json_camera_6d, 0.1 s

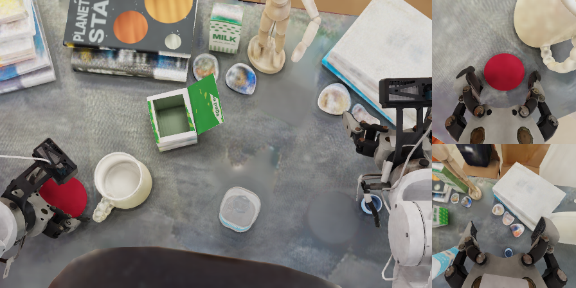R 257 -49 886, -4 -64 76, 100 -3 3, 120. L -269 94 1017, 32 -16 94, 73 67 -14, 104. Camera 1022, 0 -21 -98
{"right": {"position": [0.257, -0.049, 0.886], "rotation": [-0.004, -0.764, -0.645, 0.999, -0.027, 0.025], "gripper": 0.120}, "left": {"position": [-0.269, 0.094, 1.017], "rotation": [0.607, -0.725, -0.326, 0.729, 0.671, -0.136], "gripper": 0.104}}

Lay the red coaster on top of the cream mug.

{"right": {"position": [0.257, -0.049, 0.886], "rotation": [-0.004, -0.764, -0.645, 0.999, -0.027, 0.025], "gripper": 0.120}, "left": {"position": [-0.269, 0.093, 1.018], "rotation": [0.608, -0.727, -0.320, 0.728, 0.671, -0.140], "gripper": 0.066}}
